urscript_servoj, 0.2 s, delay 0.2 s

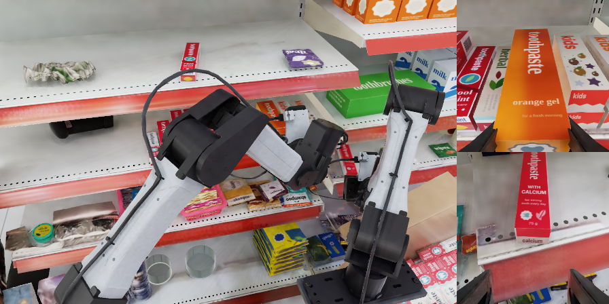R joints -39 153 44 77 -20 -12, 372 -454 -137, 84 -23 -50, -27 -96 0, 54. L joints -64 141 90 23 -60 -25, 382 -214 60, 97 -1 -23, -1 -100 1, 41. Camera -304 86 605, 76 -19 -63, -24 -97 0
servoj([-0.6755, 2.6715, 0.7760, 1.3378, -0.3468, -0.2127]) # right
rq_move(114) # right
servoj([-1.1118, 2.4586, 1.5793, 0.3993, -1.0530, -0.4363]) # left
rq_move(147) # left

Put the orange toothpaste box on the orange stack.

servoj([-0.6788, 2.6718, 0.7708, 1.3374, -0.3525, -0.2139]) # right
rq_move(113) # right
servoj([-1.1077, 2.4612, 1.5881, 0.4007, -1.0555, -0.4247]) # left
rq_move(162) # left
